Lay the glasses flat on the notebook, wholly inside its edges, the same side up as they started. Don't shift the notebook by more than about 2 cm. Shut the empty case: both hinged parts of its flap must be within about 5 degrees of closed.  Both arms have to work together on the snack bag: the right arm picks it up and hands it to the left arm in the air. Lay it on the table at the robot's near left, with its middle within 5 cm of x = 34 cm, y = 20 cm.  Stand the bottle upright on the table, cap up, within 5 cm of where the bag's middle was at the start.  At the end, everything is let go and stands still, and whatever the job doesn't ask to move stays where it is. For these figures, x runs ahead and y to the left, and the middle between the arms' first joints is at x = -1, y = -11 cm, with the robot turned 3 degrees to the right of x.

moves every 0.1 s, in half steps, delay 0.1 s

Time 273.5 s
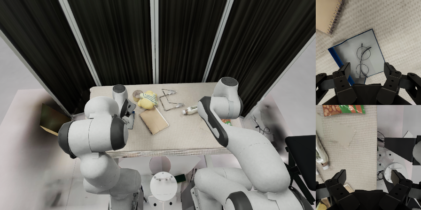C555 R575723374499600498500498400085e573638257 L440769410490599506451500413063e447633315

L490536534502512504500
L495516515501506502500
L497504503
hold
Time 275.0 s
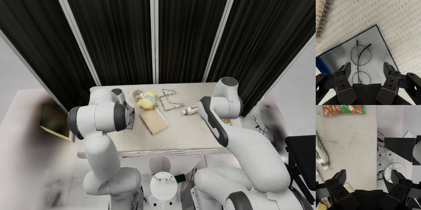C555 R575723374499600498500498400085e573638257 L438788413499600499444499417062e445642334

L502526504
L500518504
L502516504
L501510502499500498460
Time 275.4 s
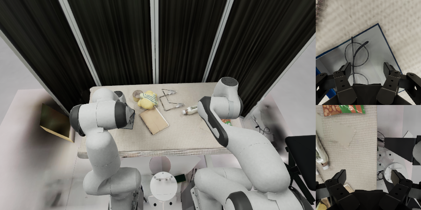C555 R575723374499600498500498400085e573638257 L439793413499600499444499417062e445644338

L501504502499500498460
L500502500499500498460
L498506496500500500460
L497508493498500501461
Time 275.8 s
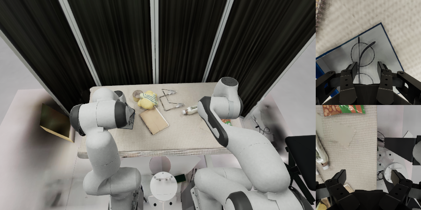C555 R575723374499600498500498400085e573638257 L439793415500600500444500417035e445645338

L496510491497500499470
L500516494497500499477
L500514494497500499477
L500514494498500501477
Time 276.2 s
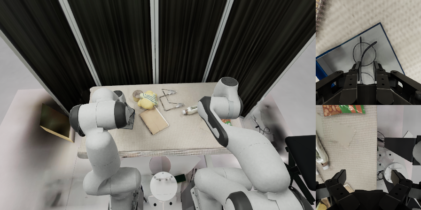C555 R575723374499600498500498400085e573638257 L439792415500600500444500417023e444644338

L500514494
L500514494
L500514494
L500514494
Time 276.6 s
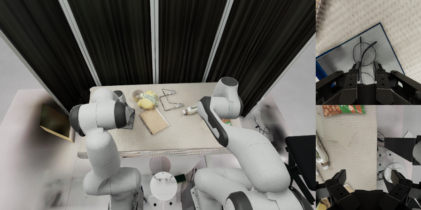C555 R575723374499600498500498400085e573638257 L439792415500600500444500417023e445644338

L500508494497500499536
L500500494497500499536
L500498494497500499536
L500496500502500499527
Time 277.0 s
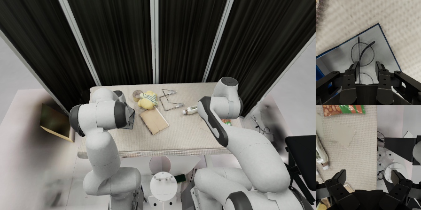C555 R575723374499600498500498400085e573638257 L439792414500600499444499417037e444644337

L501482502502500499518
L503468503500500500509
L513458501501502502500
L524460496504504505500
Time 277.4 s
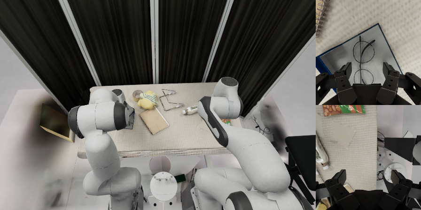C555 R575723374499600498500498400085e573638257 L439788414500600500444500417059e445642334

L529472490506504508500
L523480488506504508500
L511490495504502505500
hold
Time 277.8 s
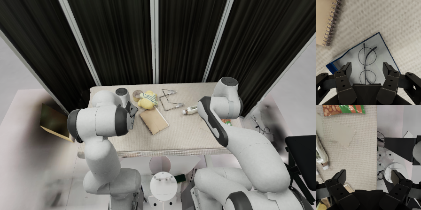C555 R575723374499600498500498400085e573638257 L444782413495600503441500419059e447639328

L496502502
hold
hold
hold
hold
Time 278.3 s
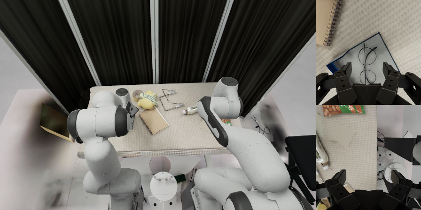C555 R575723374499600498500498400085e573638257 L444781413495600504442500419059e448639328

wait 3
L502520499497498497500
L503538501493498492500
L503550503494498490500
L502544506497498493500
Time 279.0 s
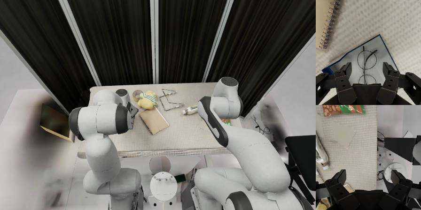C555 R575723374499600498500498400085e573638257 L445787413498600501442499418059e447641332

L503528501
L502518499
L501512502
L500514500
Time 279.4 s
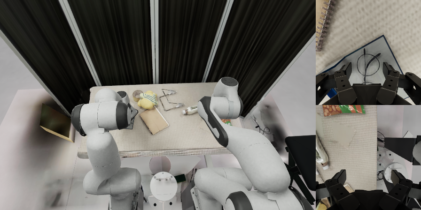C555 R575723374499600498500498400085e573638257 L445793413500600500443500418059e446644337

L501510502500500500460
L501502502500500500460
L500496500500500500460
L500500496500500500460
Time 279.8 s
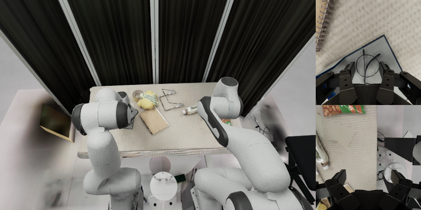C555 R575723374499600498500498400085e573638257 L445794413500600500443500418044e446645338

L500502496500500500460
L500502496497500499460
L500502496497500499460
hold
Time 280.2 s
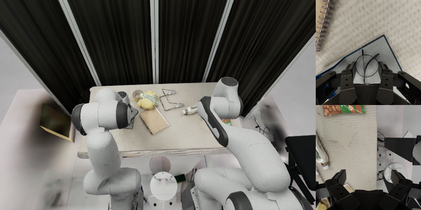C555 R575723374499600498500498400085e573638257 L445794413500600500443500418041e446644338

hold
hold
L501478497
L501454497
L506426500
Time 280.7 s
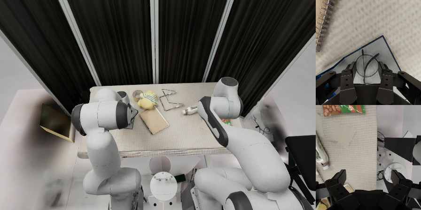C555 R575723374499600498500498400085e573638257 L445792413500600499443499418041e446643337

L513418501500502500490
L553446498500512500490
L587470497500518500490
L614492494500522500490
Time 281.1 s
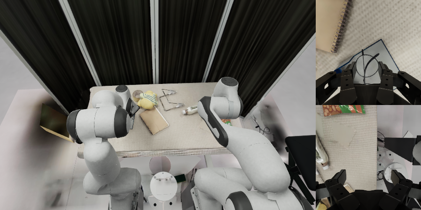C555 R575723374499600498500498400085e573638257 L452779413500600499438500422041e448638327

L611496497500524500490
L610496500500524500490
L615500500501524502490
L617502500501524502490
